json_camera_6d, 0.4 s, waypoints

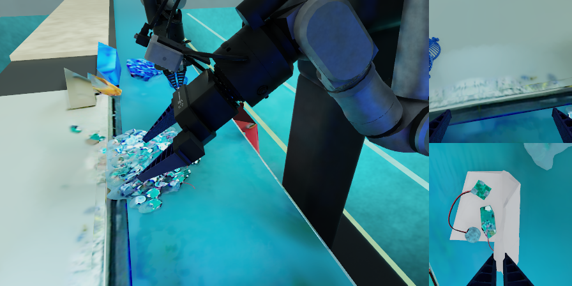R -118 -176 1007, 12 83 54, -98 19 -8, 9. L -99 15 441, -80 57 19, -14 -48 87, 103. Camera 481, 0 -85 -52
{"right": {"position": [-0.118, -0.176, 1.007], "rotation": [0.164, 0.519, -0.839, -0.979, 0.187, -0.075], "gripper": 0.009}, "left": {"position": [-0.099, 0.015, 0.441], "rotation": [-0.589, -0.664, -0.460, -0.137, -0.479, 0.867], "gripper": 0.103}}

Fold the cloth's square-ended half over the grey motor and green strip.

{"right": {"position": [-0.052, -0.158, 1.031], "rotation": [0.162, 0.521, -0.838, -0.969, 0.245, -0.036], "gripper": 0.000}, "left": {"position": [-0.099, 0.015, 0.441], "rotation": [-0.589, -0.664, -0.460, -0.137, -0.479, 0.867], "gripper": 0.103}}
